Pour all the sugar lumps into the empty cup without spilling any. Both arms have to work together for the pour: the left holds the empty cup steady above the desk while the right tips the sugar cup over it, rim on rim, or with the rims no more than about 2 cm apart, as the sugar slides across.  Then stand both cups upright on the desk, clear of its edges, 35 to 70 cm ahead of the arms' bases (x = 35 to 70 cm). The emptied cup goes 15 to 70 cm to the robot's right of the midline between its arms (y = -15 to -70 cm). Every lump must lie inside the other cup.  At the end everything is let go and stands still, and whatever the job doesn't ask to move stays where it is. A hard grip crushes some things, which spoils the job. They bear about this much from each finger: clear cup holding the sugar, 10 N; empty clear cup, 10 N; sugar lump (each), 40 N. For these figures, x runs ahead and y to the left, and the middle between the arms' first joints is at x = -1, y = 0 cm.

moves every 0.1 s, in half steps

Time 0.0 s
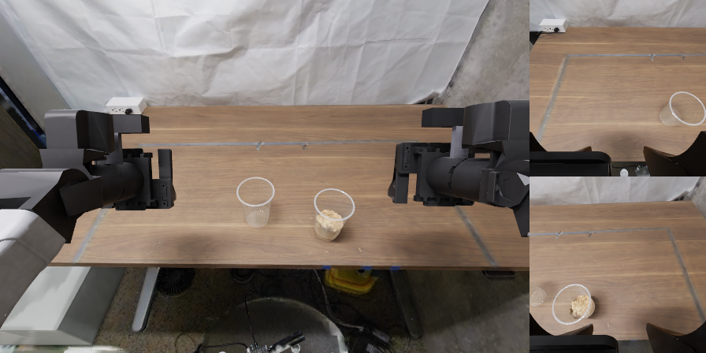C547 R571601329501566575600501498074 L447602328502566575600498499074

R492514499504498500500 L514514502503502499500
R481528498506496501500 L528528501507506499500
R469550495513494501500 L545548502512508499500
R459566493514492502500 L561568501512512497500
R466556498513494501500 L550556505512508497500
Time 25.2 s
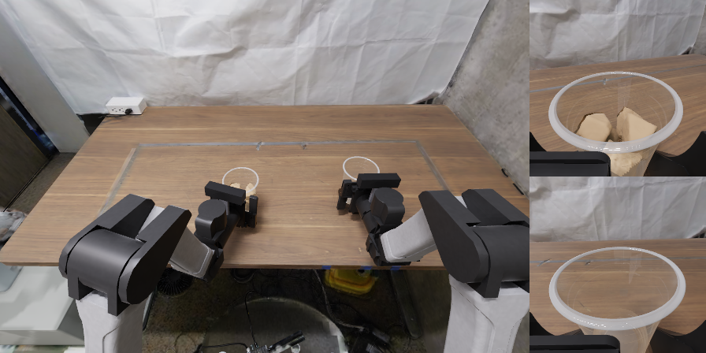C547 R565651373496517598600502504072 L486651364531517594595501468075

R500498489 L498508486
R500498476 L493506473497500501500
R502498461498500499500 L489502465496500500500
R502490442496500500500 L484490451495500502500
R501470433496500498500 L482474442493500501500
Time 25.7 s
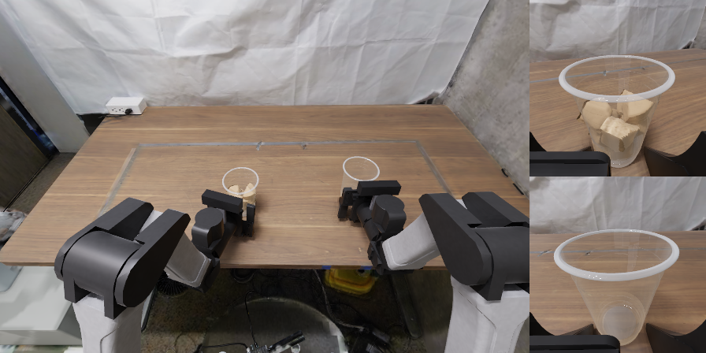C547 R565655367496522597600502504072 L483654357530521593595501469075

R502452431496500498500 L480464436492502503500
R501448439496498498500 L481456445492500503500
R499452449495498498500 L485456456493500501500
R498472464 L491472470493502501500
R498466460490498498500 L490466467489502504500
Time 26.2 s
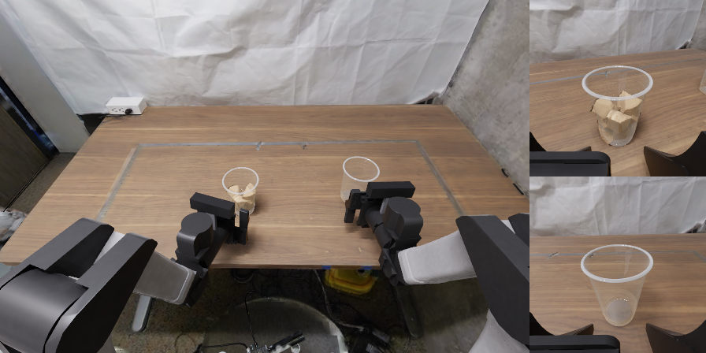C547 R566646358496524597600502503072 L481647348530524592595501469075

R500454452486498496500 L490454458485502504500
R499458458488498497500 L492458464488502503500
R499470473495498498500 L495472476490502502500
R497506481493498497500 L498508484488502503500
R497524481488498497500 L498526486485502504500
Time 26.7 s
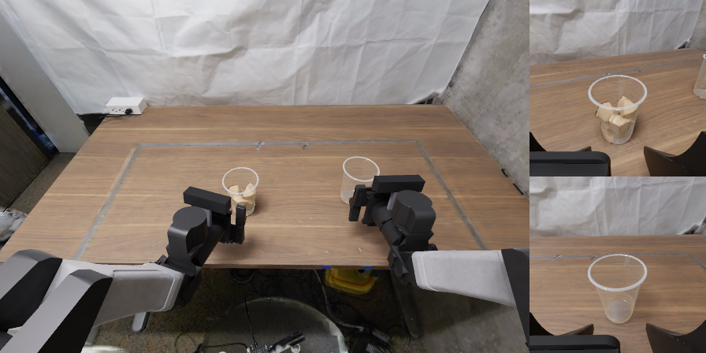C547 R566639354496527596600501503072 L479640344530527591595501469075

R498514486493498497500 L500512491493502501500
R498508490 L501504494
R497502492 L502500496
R498498495
R498496495 L501496498
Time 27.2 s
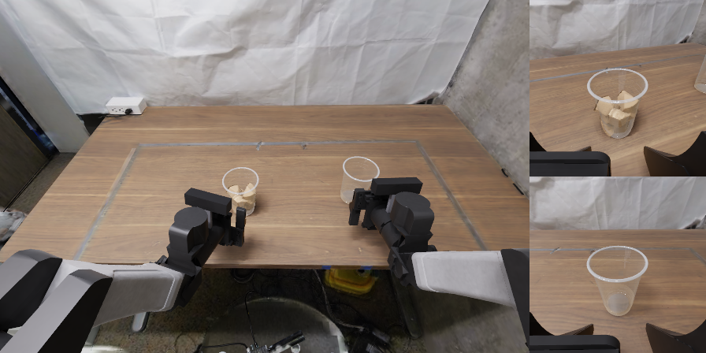C547 R566642352496531595600500504072 L479642343530530591595501469075

R498492499 L500494500
R499490502 L500494500
R499490502 L500492500
R499492502 L500492500
R499494502 L500494500
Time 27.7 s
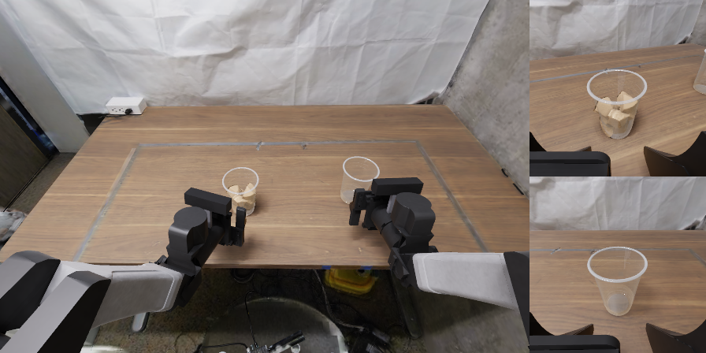C547 R566641352496530595600500504072 L479641343530530591595500468075

R501496503
hold
hold
hold
hold
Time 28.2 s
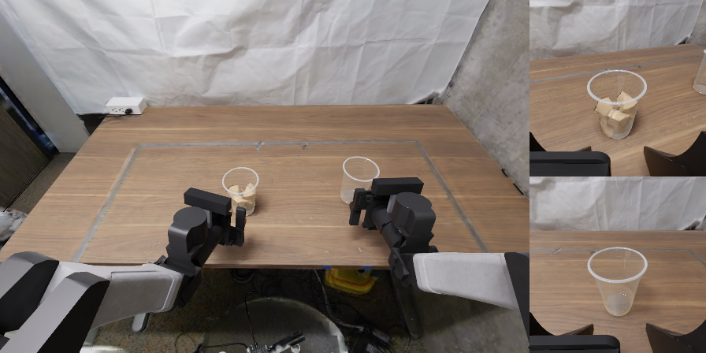C547 R566641352496530595600500504072 L479641343530530591595500468075

hold
hold
hold
hold
hold
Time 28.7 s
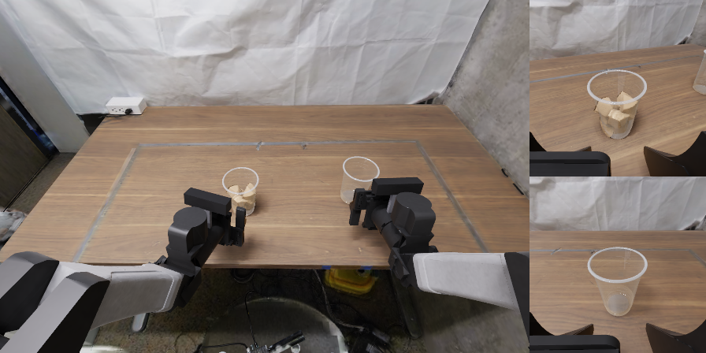C547 R566641352496530595600500504072 L479641343530530591595500468075

hold
hold
hold
hold
hold
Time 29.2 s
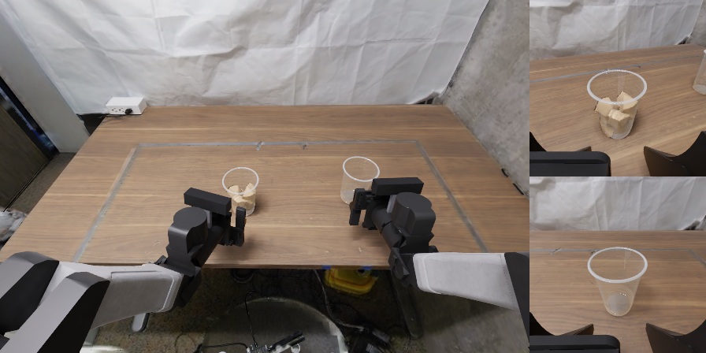C547 R566641352496530595600500504072 L479641343530530591595500468075

done
